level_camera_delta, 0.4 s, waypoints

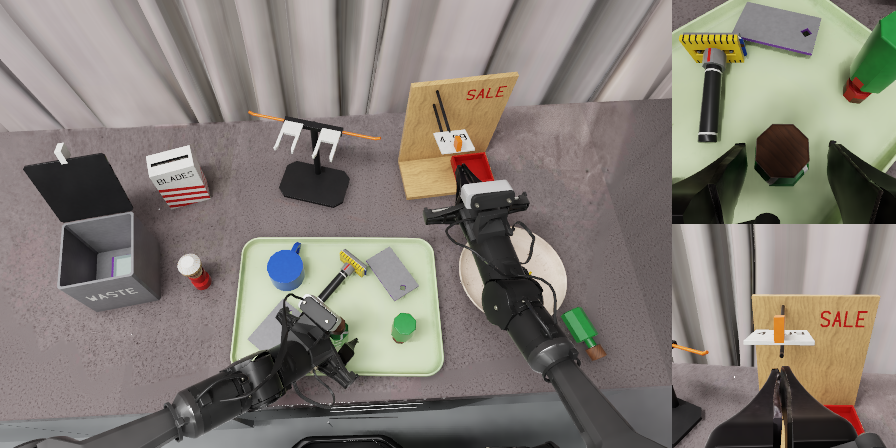R 191 631 415, -16 8 98, 99 0 17, 0. L -16 795 197, 45 76 46, 72 -1 -69, 57. Camera 848, -2 89 46, 100 2 0

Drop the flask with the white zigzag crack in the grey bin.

R500500500 L499503504500499501501
